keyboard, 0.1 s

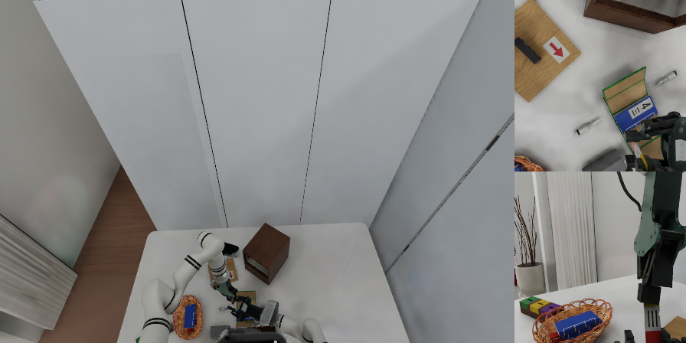R -135 1156 348, -90 21 38, 39 0 92, 29. L -146 1107 357, 12 96 -24, 90 -21 -39, 2. Camera 1271, -2 72 69, 100 3 0

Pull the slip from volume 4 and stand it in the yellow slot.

R> d2 f1 w1 L> s2 x2
